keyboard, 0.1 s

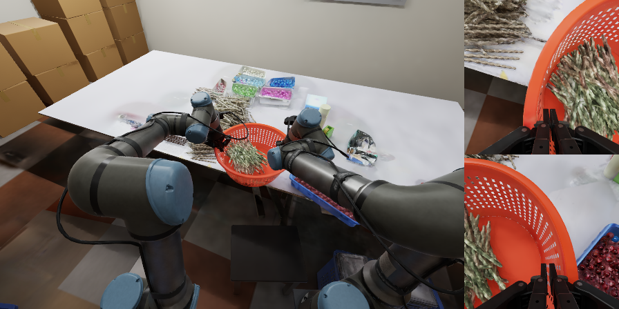R 262 701 709, -1 91 41, 100 3 -6, 7. L -47 709 728, 23 96 15, 97 -23 -5, 5. Camera 1603, 0 72 70, 100 0 0

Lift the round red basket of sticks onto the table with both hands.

R> d3 w5 x6 L> d3 w5 x5
